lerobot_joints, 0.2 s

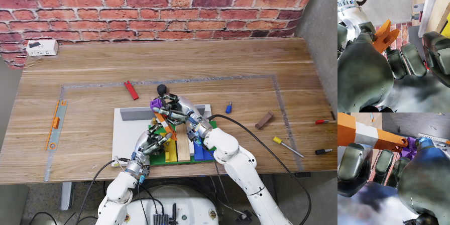R joints -61 -25 -17 -127 32 -30 1, 499 45 273, 20 92 33, -89 3 46, 30, tips 41 -141 240, 42 -183 241, 32 -140 150, 53 -143 142, 67 -149 120. L joints 78 18 20 -105 -28 -9 -8, 444 -2 173, 24 -87 44, 88 0 -48, 27, tips -6 148 237, -7 189 237, 4 149 142, 22 154 132, 41 162 118. Camera 0 22 1123, 48 -2 -88, -5 -100 0
{"right_j1.pos": -61.1, "right_j2.pos": -25.0, "right_j3.pos": -16.9, "right_j4.pos": -126.7, "right_j5.pos": 32.1, "right_j6.pos": -29.7, "right_j7.pos": 0.6, "right_grip.pos": 32, "right_thumb_x.pos": 41.2, "right_thumb_y.pos": -140.9, "right_thumb_z.pos": 239.6, "right_index_x.pos": 42.1, "right_index_y.pos": -183.2, "right_index_z.pos": 241.1, "right_middle_x.pos": 31.6, "right_middle_y.pos": -140.3, "right_middle_z.pos": 150.0, "right_ring_x.pos": 53.2, "right_ring_y.pos": -143.4, "right_ring_z.pos": 142.3, "right_little_x.pos": 67.0, "right_little_y.pos": -149.2, "right_little_z.pos": 119.7, "left_j1.pos": 77.7, "left_j2.pos": 18.0, "left_j3.pos": 20.0, "left_j4.pos": -104.7, "left_j5.pos": -28.2, "left_j6.pos": -9.5, "left_j7.pos": -8.5, "left_grip.pos": 28, "left_thumb_x.pos": -6.0, "left_thumb_y.pos": 148.3, "left_thumb_z.pos": 236.9, "left_index_x.pos": -7.2, "left_index_y.pos": 189.2, "left_index_z.pos": 236.9, "left_middle_x.pos": 4.1, "left_middle_y.pos": 149.1, "left_middle_z.pos": 142.0, "left_ring_x.pos": 22.1, "left_ring_y.pos": 153.6, "left_ring_z.pos": 132.4, "left_little_x.pos": 40.8, "left_little_y.pos": 162.1, "left_little_z.pos": 118.0}

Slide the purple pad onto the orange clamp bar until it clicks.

{"right_j1.pos": -60.3, "right_j2.pos": -25.3, "right_j3.pos": -17.2, "right_j4.pos": -126.9, "right_j5.pos": 32.1, "right_j6.pos": -30.8, "right_j7.pos": 0.5, "right_grip.pos": 0, "right_thumb_x.pos": 41.1, "right_thumb_y.pos": -140.3, "right_thumb_z.pos": 239.8, "right_index_x.pos": 42.1, "right_index_y.pos": -183.1, "right_index_z.pos": 241.0, "right_middle_x.pos": 31.6, "right_middle_y.pos": -140.3, "right_middle_z.pos": 150.0, "right_ring_x.pos": 53.2, "right_ring_y.pos": -143.4, "right_ring_z.pos": 142.3, "right_little_x.pos": 67.0, "right_little_y.pos": -149.2, "right_little_z.pos": 119.7, "left_j1.pos": 77.7, "left_j2.pos": 18.0, "left_j3.pos": 20.0, "left_j4.pos": -104.7, "left_j5.pos": -28.2, "left_j6.pos": -9.5, "left_j7.pos": -8.5, "left_grip.pos": 0, "left_thumb_x.pos": -6.3, "left_thumb_y.pos": 147.5, "left_thumb_z.pos": 237.2, "left_index_x.pos": -7.1, "left_index_y.pos": 189.0, "left_index_z.pos": 236.8, "left_middle_x.pos": 4.1, "left_middle_y.pos": 149.1, "left_middle_z.pos": 142.0, "left_ring_x.pos": 22.1, "left_ring_y.pos": 153.5, "left_ring_z.pos": 132.5, "left_little_x.pos": 40.8, "left_little_y.pos": 162.1, "left_little_z.pos": 118.0}
